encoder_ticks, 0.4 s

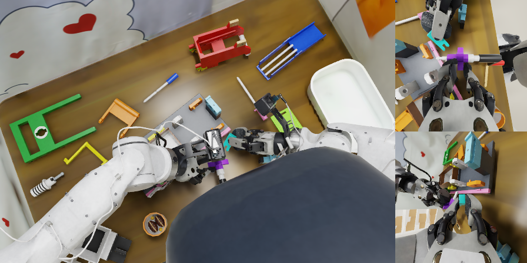R joints -86 -21 42 -113 6 -12 2, 308 -132 94, 52 76 -39, 26 -57 -78, 13. L joints 32 -59 -6 -98 40 -34 -37, 275 -51 93, -19 -64 -75, -98 20 8, 13. Camera 179 25 1030, 20 -9 -98, -42 -91 0
1072,1812,2524,766,2112,1909,2071,13,2410,1373,1976,935,2498,1659,1623,13

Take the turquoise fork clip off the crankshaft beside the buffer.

1046,1828,2539,714,2290,2022,2063,0,2410,1373,1976,935,2498,1658,1623,0
